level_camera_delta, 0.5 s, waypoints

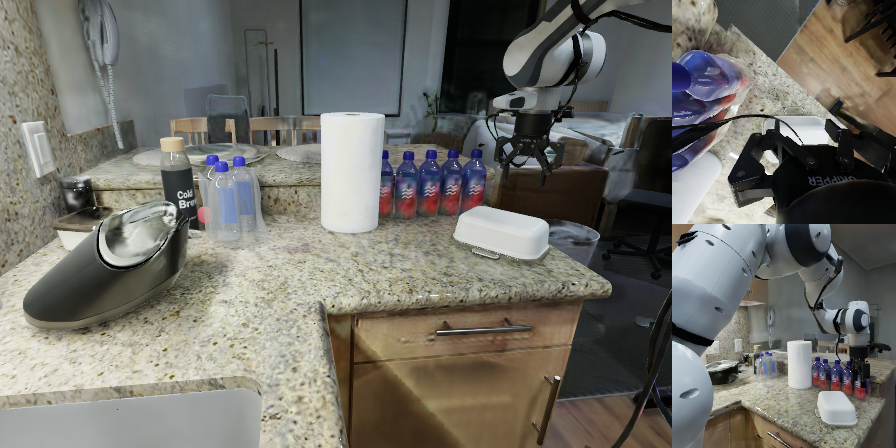R 451 224 881, 2 100 1, 74 -1 -68, 80. Camera 360, 0 36 93, 100 -1 0

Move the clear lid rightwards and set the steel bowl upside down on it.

done
